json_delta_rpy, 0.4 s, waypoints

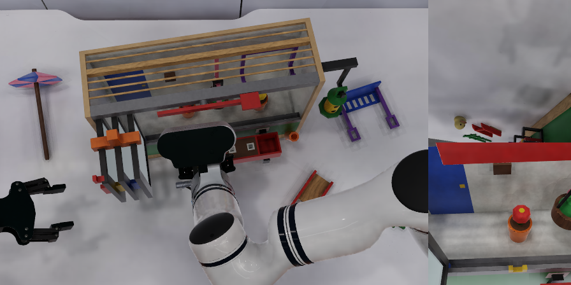R 375 21 88, 57 9 -82, 15 -99 0, 3. L 281 240 142, 21 -84 -50, 95 30 -10, 54. Camera 156 4 868, 30 0 -96, -1 -100 0

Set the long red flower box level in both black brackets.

{"right": {"position": {"x": 5.4, "y": 0.5, "z": -7.9}, "rotation": {"roll": 0.0, "pitch": -0.1, "yaw": 0.1}, "grip": 0.00}, "left": {"position": {"x": -0.1, "y": 0.0, "z": -0.1}, "rotation": {"roll": 0.1, "pitch": 0.0, "yaw": 0.0}}}
